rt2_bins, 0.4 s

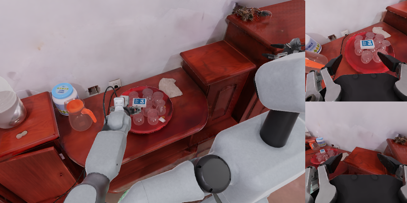R 427 -446 402, 89 36 -27, 38 -92 3, 100. L 537 281 194, 70 -32 -64, -42 -91 0, 100. Camera -151 453 1053, 59 -27 -76, -42 -91 0

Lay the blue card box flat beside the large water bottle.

0 128 128 128 128 128 128 0 163 73 109 130 134 124 0
